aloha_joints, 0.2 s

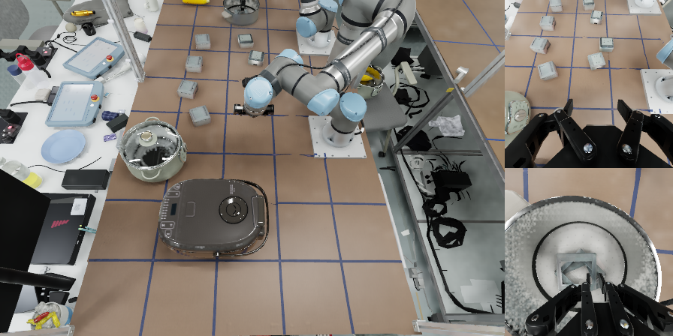R joints 46 -69 112 -134 -89 -51, 480 -653 39, -1 0 -100, 11 -99 0, 23. L joints -47 -87 -105 -99 68 137, 426 452 256, 0 -50 -87, -100 -1 0, 88. Camera 469 1124 1033, -4 -48 -87, -100 0 5
[-0.822, -1.513, -1.833, -1.729, 1.193, 2.385, 1.00, 0.804, -1.203, 1.954, -2.347, -1.557, -0.887, 0.26]

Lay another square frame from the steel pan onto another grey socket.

[-0.822, -1.513, -1.833, -1.729, 1.193, 2.385, 1.00, 0.804, -1.200, 1.955, -2.353, -1.557, -0.886, 0.26]
